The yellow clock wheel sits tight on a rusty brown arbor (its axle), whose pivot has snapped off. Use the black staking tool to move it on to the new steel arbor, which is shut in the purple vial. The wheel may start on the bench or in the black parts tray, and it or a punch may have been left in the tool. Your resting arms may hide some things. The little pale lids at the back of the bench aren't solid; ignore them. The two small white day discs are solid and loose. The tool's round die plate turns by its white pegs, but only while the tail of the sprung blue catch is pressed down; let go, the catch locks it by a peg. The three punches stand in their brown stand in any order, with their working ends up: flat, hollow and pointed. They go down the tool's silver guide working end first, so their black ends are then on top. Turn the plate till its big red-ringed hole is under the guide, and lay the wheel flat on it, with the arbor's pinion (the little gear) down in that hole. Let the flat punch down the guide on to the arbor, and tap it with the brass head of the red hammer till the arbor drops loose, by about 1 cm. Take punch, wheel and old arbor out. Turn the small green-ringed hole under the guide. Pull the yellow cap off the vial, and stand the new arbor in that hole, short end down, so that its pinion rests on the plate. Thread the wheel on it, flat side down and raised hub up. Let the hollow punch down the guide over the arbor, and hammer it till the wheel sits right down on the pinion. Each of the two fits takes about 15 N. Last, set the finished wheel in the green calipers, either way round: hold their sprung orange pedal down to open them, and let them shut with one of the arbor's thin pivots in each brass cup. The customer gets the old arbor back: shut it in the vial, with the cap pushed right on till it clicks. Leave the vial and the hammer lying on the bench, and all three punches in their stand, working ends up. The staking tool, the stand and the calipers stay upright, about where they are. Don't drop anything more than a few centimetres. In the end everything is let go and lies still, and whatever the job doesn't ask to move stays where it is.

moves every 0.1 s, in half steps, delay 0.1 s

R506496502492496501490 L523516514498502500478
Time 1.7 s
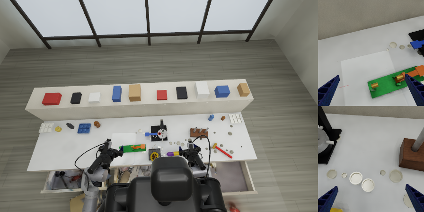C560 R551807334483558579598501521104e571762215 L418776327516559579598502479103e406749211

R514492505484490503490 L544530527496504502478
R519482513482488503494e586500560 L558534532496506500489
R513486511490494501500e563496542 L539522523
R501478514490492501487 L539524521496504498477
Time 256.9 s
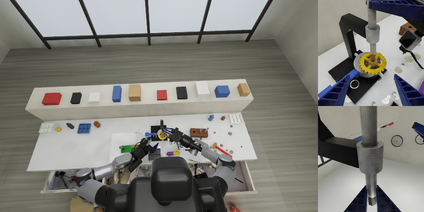C560 R501771356411488544456500410015e596746284 L491794341561540569575500434077e393740263

R500460498 L517528515
R500468498 L511526513500496502509
R502470500 L513526511500494502509
R502470500 L515522511
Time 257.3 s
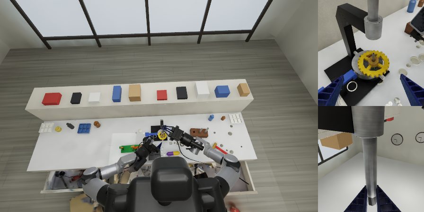C560 R500763356411488544456500410015e601742283 L494801344558540571578500437092e399747265

R502478500 L509520509498496502500
R504482500 L508516507
R504484500 L510512507e516516495
R502488500 L506510506500498502500e515516493
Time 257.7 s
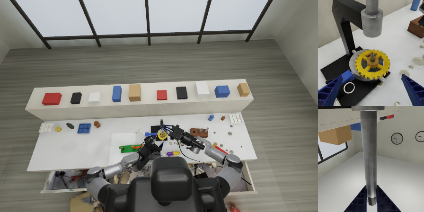C560 R501758355411488544456501410015e603739283 L497804346556541572579500439094e403750266

R502490500 L502510504
R502492502 L504510504
R502490502 L504508504500498500500
R502490502 L504506504
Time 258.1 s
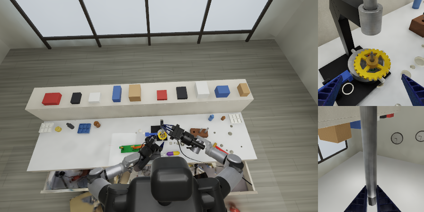C560 R501756355411488544456501410015e604739283 L498806347555542573580500440094e405753266

R502492502 L502506504
R502496500
R502498502
hold
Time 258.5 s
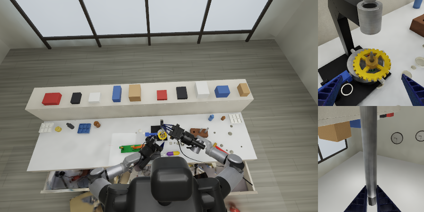C560 R501755355411488544456501410015e605737283 L498807347554542573580500440094e406753266

hold
R520492503509502489490
R536484506518502477490
R542490507526502474490
R540502505528502474490
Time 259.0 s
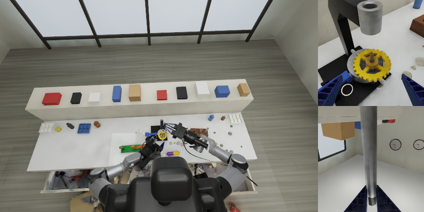C560 R506754356411494544455513411015e609733282 L498807347554542573580500440094e406753266

R540512505526504474490
R540514505528504474490
R538520503528504476490
R538522505528504476490
